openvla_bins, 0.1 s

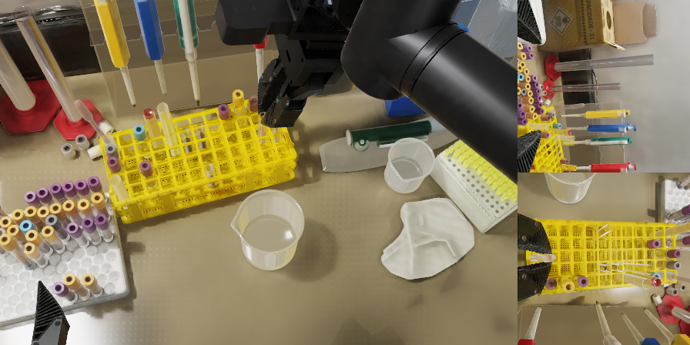R 12 -76 840, -33 47 82, -25 -88 40, 11. L -262 95 632, -4 -79 62, 100 -1 5, 95. Camera 833, 0 -42 -91

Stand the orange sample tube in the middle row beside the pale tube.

128 129 130 128 128 128 13 128 128 128 128 128 128 255
